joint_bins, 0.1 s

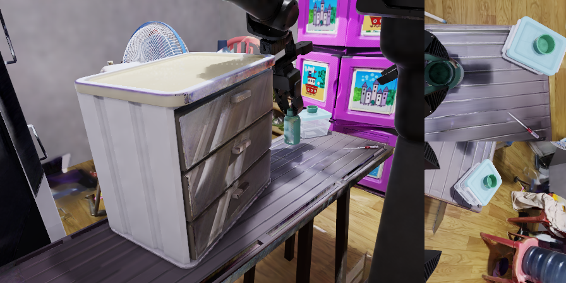R joints 58 -10 -45 -159 -25 46 32, 259 -343 200, 77 21 -60, 27 -96 1, 94. L joints 76 156 66 -108 75 49 -17, 378 -25 149, -3 -32 -95, -100 8 1, 34. Camera -162 733 457, 72 -57 -40, -64 -77 -7

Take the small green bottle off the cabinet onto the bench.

128 128 128 128 128 128 128 255 130 129 127 130 127 127 128 53
